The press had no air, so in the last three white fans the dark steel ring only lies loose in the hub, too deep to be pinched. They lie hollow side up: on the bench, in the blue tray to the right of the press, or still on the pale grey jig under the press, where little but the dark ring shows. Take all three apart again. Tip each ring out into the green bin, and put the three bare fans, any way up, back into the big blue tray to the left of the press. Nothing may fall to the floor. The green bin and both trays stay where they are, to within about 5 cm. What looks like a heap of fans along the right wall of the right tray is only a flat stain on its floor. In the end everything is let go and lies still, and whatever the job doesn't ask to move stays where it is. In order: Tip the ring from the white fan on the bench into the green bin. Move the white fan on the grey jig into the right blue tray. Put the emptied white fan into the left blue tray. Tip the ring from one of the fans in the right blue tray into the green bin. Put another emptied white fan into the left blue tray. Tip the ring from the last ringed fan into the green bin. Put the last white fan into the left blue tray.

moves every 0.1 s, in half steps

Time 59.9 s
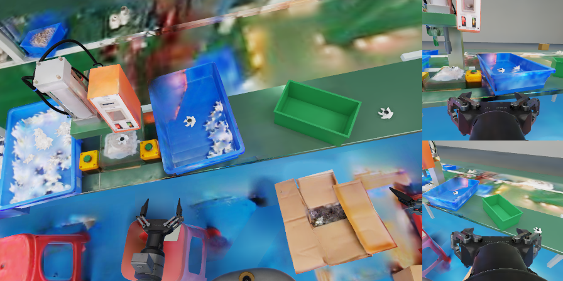C563 R587680303461556573586494550103e606652163 L426721308504529596600497496103e430696146

R511516520500502500500 L485490514498498500494
R521532538500506500500 L473478528494498501494
R539556566500510502489e539478542 L449458554491496502484e430536562
R550570584502512502489e550472560 L434450569489496502487e408544589
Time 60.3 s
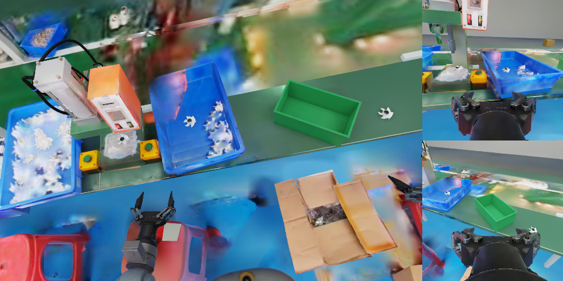C563 R593687313465554576589494545098e611651169 L419717315503536593600497499091e422700154

R555584589498514502485 L424456582489496504479
R556582592497514504490 L419472585487494502486
R554576595500514502487 L415496586488494500485e350488609
R560580596500516502491 L413512588486494501492
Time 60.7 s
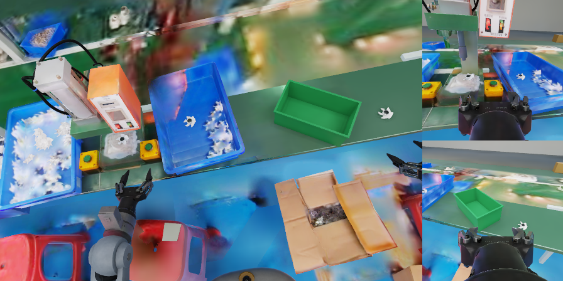C563 R603704332472554579593496536082e620650186 L404713332500544590600496502071e400703176

R555578598500514502488e538482601 L411526585483494505493
R559578598500514502492e537472610 L417520586483494503500
R562580597500514500491 L416518582486494501500e401432598
R564580595498516500494 L417514578486494501500
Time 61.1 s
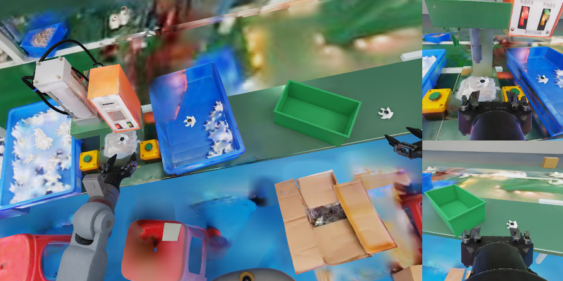C563 R612719353478553582596498527070e626645208 L388717348497554584600497506066e376692195

R541568577498512500494 L436512559489496502500
R545544553499508496500 L466504530
R556542549499510496500e486576532 L480508519496498499500e471466523
R540526550502508500500e480608507 L488506512e466458518
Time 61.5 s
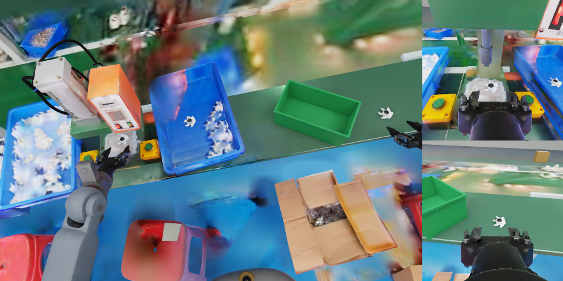C563 R621730364484555582598497521066e627644224 L382718355495557582600497508066e370686204

R517518552503508505500 L484496507
R522516547502506500500
R513512527 Le485480503
R506504509 Le485480503
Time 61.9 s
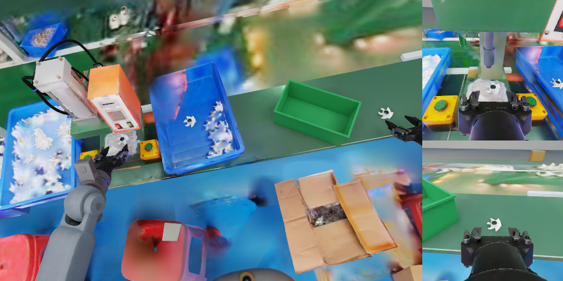C563 R624733371486554583598498518066e623657227 L381718355495557582600497508066e367682204

R504498503
hold
hold
hold
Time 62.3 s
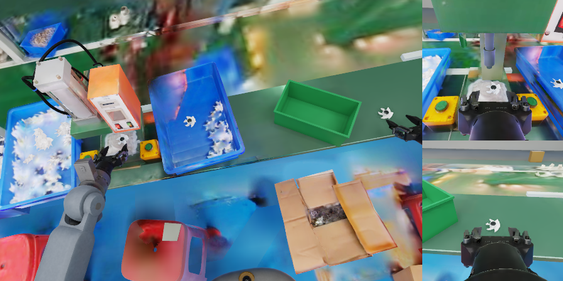C563 R624733371486553583598498518066e623657227 L381718355495557582600498508066e367681205

hold
hold
hold
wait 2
R495510515 L501510514
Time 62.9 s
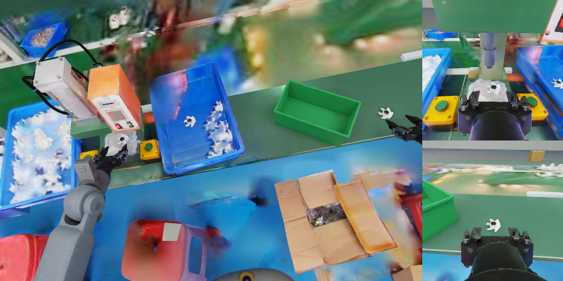C563 R624734372486554583598498518066e623658228 L381719356494557582600498508066e366681205

R492522531 L500522531
R490528545 L503534541e498494542
R493528550 L500538545e496488546
R494524546 L495532540
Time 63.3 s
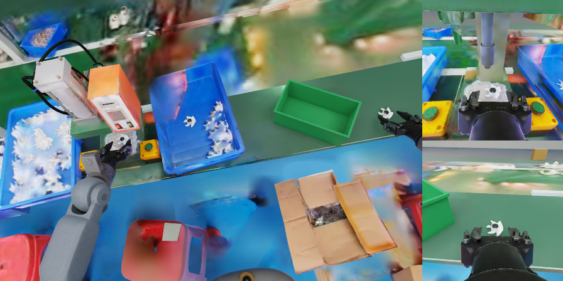C563 R621739379486554583598498518066e618666234 L381724363495557582600498508066e367680212

R497520538 L500526535
R502510521502502500460 L501516516498500500460
R503502507502502500460 L499506504498500500460e494490509
R504500499500500500460 L500500500500500500460e491488502
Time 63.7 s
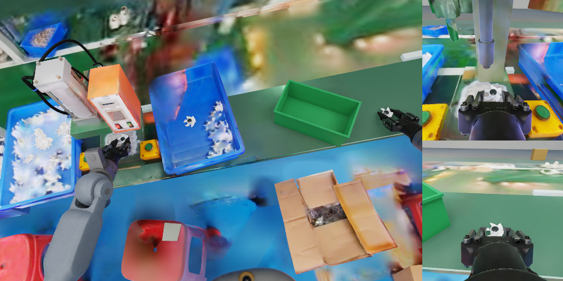C563 R621742384486553584598498518042e615670239 L381727367495558582600498508042e368681216

R502500498500500500460 L500500502500500502460
R502500498500500500460 L502500500500500500460
R502500500500500500460 L502500500500500500460
hold
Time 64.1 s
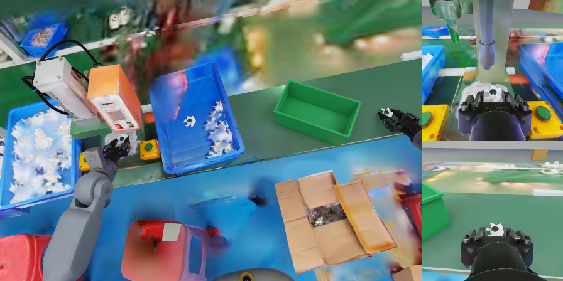C563 R621742384486553583598498518042e615670239 L381727367494557582600498508042e367680216

hold
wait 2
R497476495501498496490 L509480494
R496452491501496494490 L517456487
R473418501506480481490 L552436483502504500490
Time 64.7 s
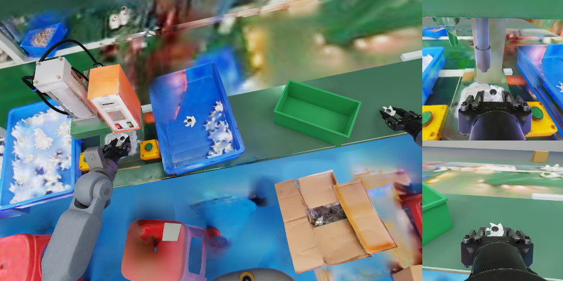C563 R621738383486553583598496519042e617667237 L383724366494558581600498509042e367680216

R451402511510466469490 L584430483e486478508
R427396521513454460490 L617440483500508500490e494484521
R416398523516448456490 L622440490502508502490
R401412520520448455490 L629452497502508500490
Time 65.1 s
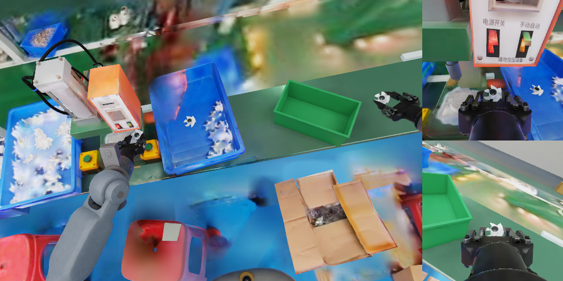C563 R609719385475552582583468546042e621657238 L401712362495558581600499506042e367679219

R394422515522448455490e500490512 L632460502502508498490e529516554
R377444506522446457490e496502513 L622476520502506498490e532510569
R375450507524450460490 L613488539502506500490
R369472506524450458490 L594518566500506500490
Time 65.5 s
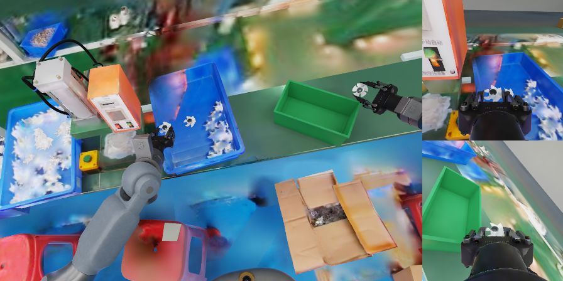C563 R586707387461550578540433563042e620656242 L430708367501557582600498501042e376683234

R364482508528448458490 L570538586500506500490
R366504510530446461490 L549554600500504502490e541482585
R373516515530448461490e463550544 L538560605500504502490e539470586
R396534515534450457490e462550542 L527558607
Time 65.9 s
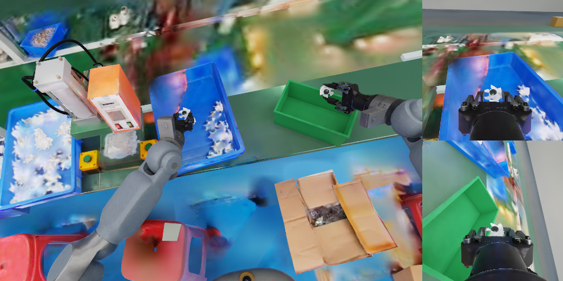C563 R564709390449549571498417556042e616662248 L442717384505557582600497496042e385683249

R416542515539450454490 L523562606498502502490
R452560507542450451490 L520564591
R469568504544450449490 L506564580
R493574503544454447490 L499558549e536482539
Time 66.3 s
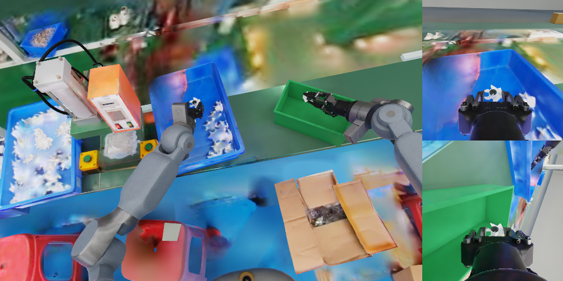C563 R552722393441548565445417512042e610667255 L450730404507557582600497494043e399681262

R496570501546454447490 L491548527e518484524
R502550500549454446490 L485522514500500502524
R500530500549454446490 L493504505500500502524
R499508504551456446490 L496498501500500502521
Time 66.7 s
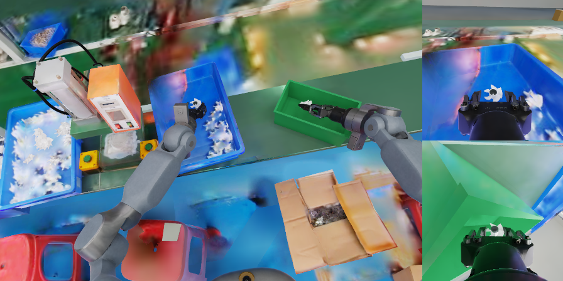C563 R551730393439550562421451463042e609666258 L449735406506558582600498494062e401679265

R504500503551456444490 L496496499500500500507
R500498500541464455490 L498496502
R500496502530474467490 L496496501
R496472499516488489490 L496498501e491486506
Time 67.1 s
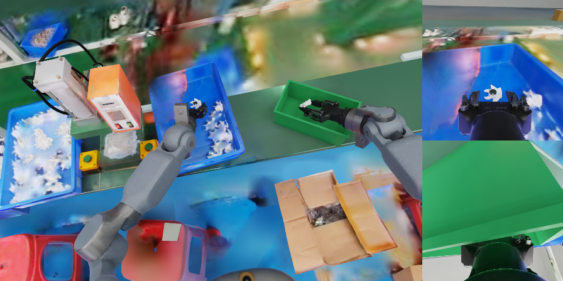C563 R550729394440551562424487437042e610663259 L449735405506558581600497494065e401679265

R494446497505500505490 L496498501e491484506
R491412494504504513490 L495494503
R485396491505504517490
R487414492504502513490
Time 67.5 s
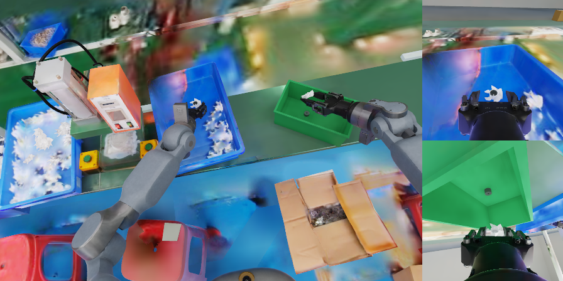C563 R550712393438544565423482438042e614658255 L448735406506558582600498494065e400677265

R489440492502500509490
R493470495
R498488500
hold
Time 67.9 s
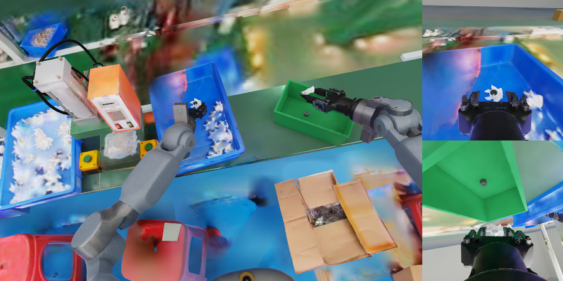C563 R549707392436541565424481438042e615657254 L448735406506558581600498494065e400677265

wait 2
R477498490495498507490 L499480486502502500500
R455496481489498516490 L499458473
R417492466483494527490 L501440441504520501494
R392492456476490532490 L510430414508538499494
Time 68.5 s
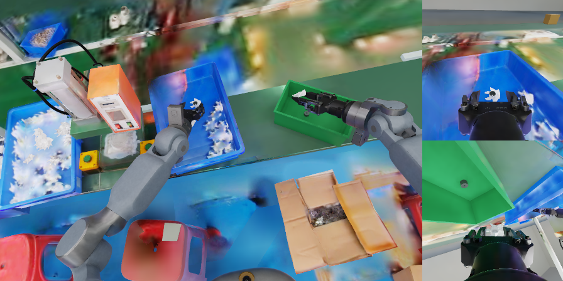C563 R538706388430538560429464439042e614659255 L447725398513555582599498485062e389674259

R377490451471486535490 L498436392513552498488
R373484450469486537490 L515442383515562497491
R375486451465486534490 L525442385515566495486
R377486451464486532490e463540526 L538436393514566492490
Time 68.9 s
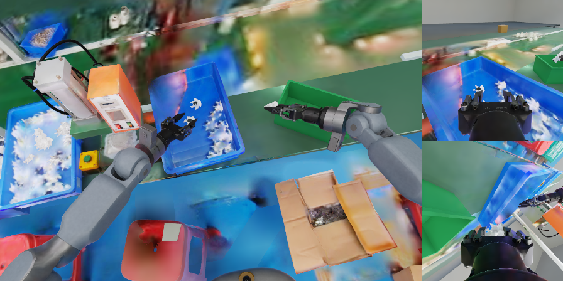C563 R515705379417532546445437445042e610664258 L449714378546547576586499449050e369665243

R378484453462486530490e460538531 L546428405514564490491
R376484453460484529490 L551430410514564490500
R378486453459482525490 L555452431510552492500
R380484458457484523490 L557468454507542493500
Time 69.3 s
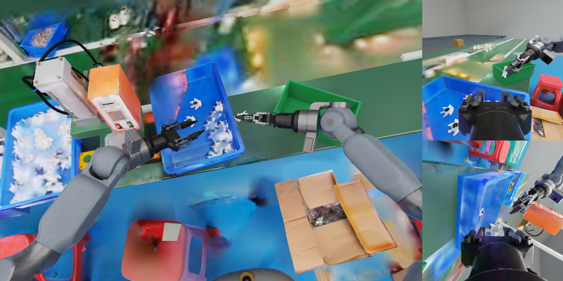C563 R486703367406524525469411466042e599671266 L462699358580535548552500414041e364658239

R385486461460484519490e450506550 L556492484505524495500e525522529
R388490459462484517490e457480559 L547506511502510498500e527528529
R420490471478490508490 L525512509
R445490478494496501490 L508506503
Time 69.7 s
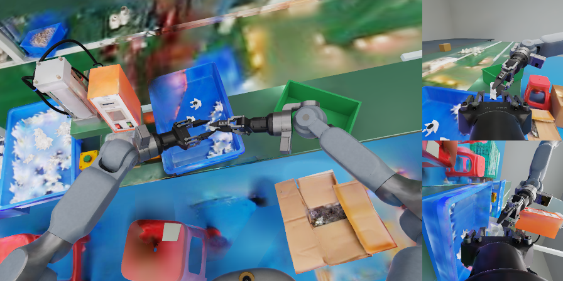C563 R467701359402519512480403484042e592671275 L470699358584533542544501410041e367661244

R474488489 L496504501498498500460
R487492492e502486509 L498504500498498500460
Re503486507 L498504498500500500470
L500504500500500500487
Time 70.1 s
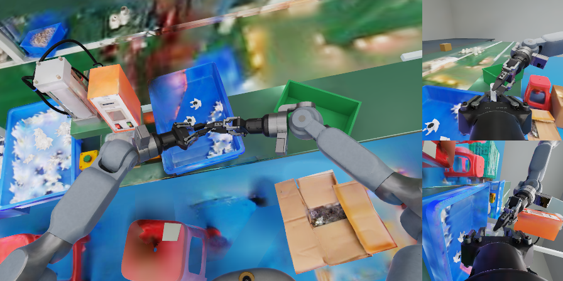C563 R464701358402518512480403484042e592669276 L470699357584533542545501411013e367661244

L498504500500500500487
L498504500500500500487
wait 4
R502498502500500500525
R502498502500500500525
R502498502500500500522
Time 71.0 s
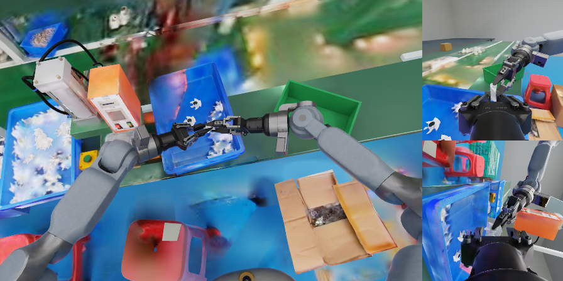C563 R465700358402518512480403484061e592668276 L469700358584533543545501411013e367661244

R500502498498500500508e508470512 L504496499
R519500497494504499500e523458506 L481490490500498500490
R537498499491506496500 L459486480498496500490
R519506510468520498500 L420488473497486504490
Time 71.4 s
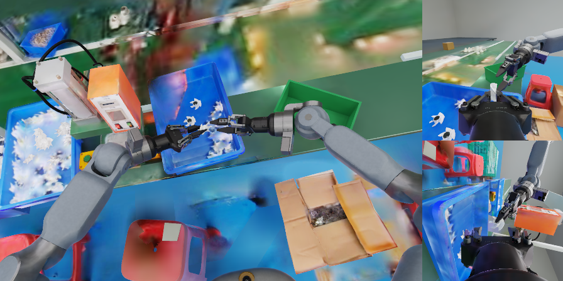C563 R469700360403520516479402493065e596664276 L462699355582534545548501412013e364659238

R490514519447534498500 L401492465497480506490
R465522516441538499500 L387496461497476506490
R456526516439540501500 L389498461495476505490
R448530515438544507500 L389502461495474505490e470472407
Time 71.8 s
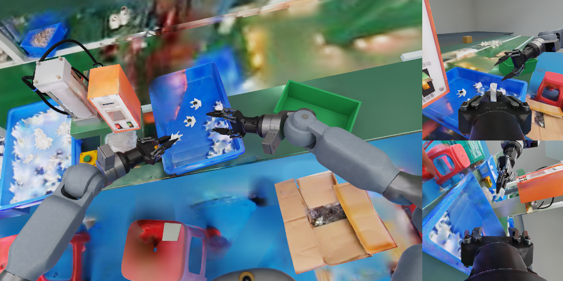C563 R464704365411529534486410540065e594665276 L438699349571540558563501423013e355652221

R450530515439546509500 L388502465495472505490e476470410
R457544510439546511500 L388506465493470505490
R463548512441546513500 L385504471493470505490
R469554513445548514500e446564494 L384506479493470505490
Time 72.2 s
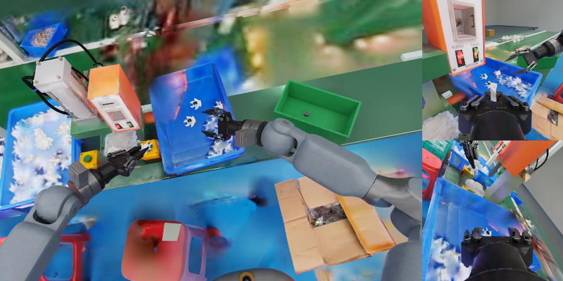C563 R457710368421539547510432572065e588671278 L416700344557544569577500436013e351644206

R470550517446552517500e435572490 L381508484493470505490
R470550517445552520500 L381506492493470503490
R472552519449552521500 L378506500493468503490
R476554522451556524500 L374508509491468504490
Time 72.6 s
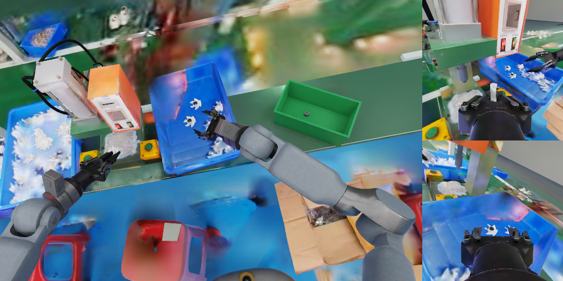C563 R451719373437549561553470579065e571686276 L387703342536551578591499458013e351637197

R472556517451556524500 L373506517491468504490
R477546512462544519500 L375502530493468503490
R484534511474532511500 L373498536494468501490
R493520507485516505500e488484522 L378502543494468501490
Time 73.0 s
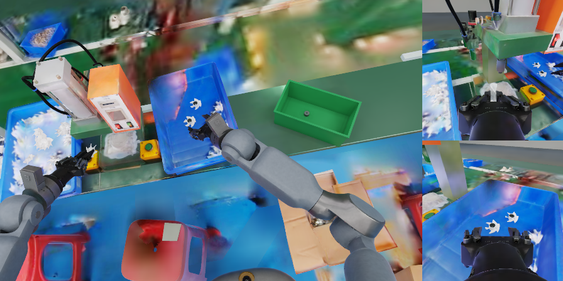C563 R447726376448557564577498564065e559692275 L362705347517557580598499480013e351638199

R492510499 L378504547494468501490e504544533
R502506498 L380510543494468501490e507550540
R499506496e516474521 L375522536492466499490
R499506494e520466526 L376538532492464499490
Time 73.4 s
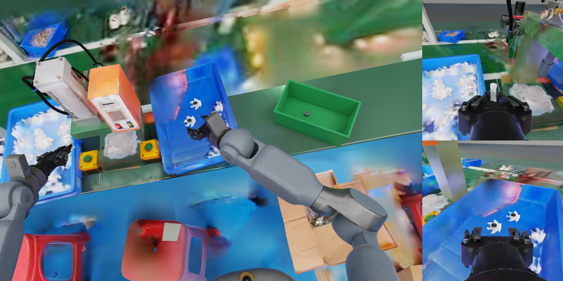C563 R446727376449557564578499563065e560689278 L338709355498562579600499503013e352647207

R500504498 L378536534494464499490
R499504496 L390548523492468499490
R499506496e516468523 L397554516492468499490
R499504496e521460528 L425548509494476497490
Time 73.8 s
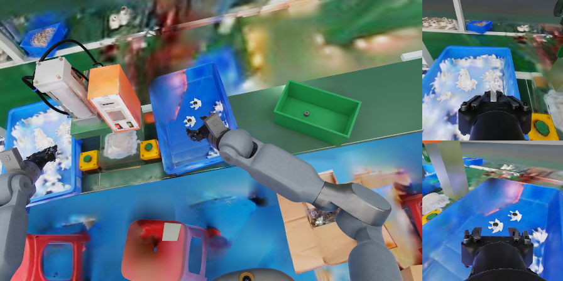C563 R446727375449558563577499564065e562686280 L317720359482566573597499525013e355654217

R507498505 L450536505498484498490
L473514503500492500490
Re508482512 L491502504
Re508482512 L501494506
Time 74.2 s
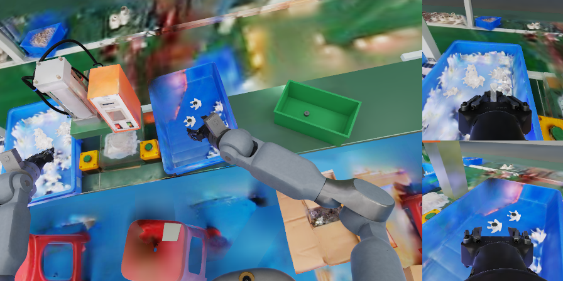C563 R446727376449558563577498564065e563683282 L312724359478567571595499531013e356656220

L503496505
L503496505
L503496505
L503496505
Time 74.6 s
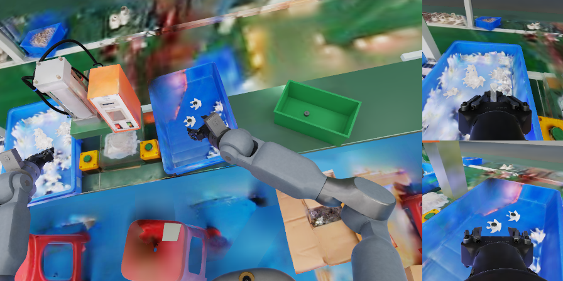C563 R446727376449558564577498563065e564682283 L312724359478567571595499531013e356656220

L504498503
hold
hold
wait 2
R490512510 L497516508
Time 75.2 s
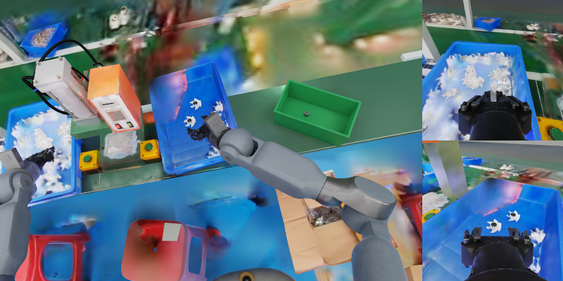C563 R446727376449558564577498563065e563681283 L312724360478567571595498530013e357657221

R482524521 L496534513
R473536528 L493550517
R471540533e458478527 L489552518
R476536532e464474528 L487544516
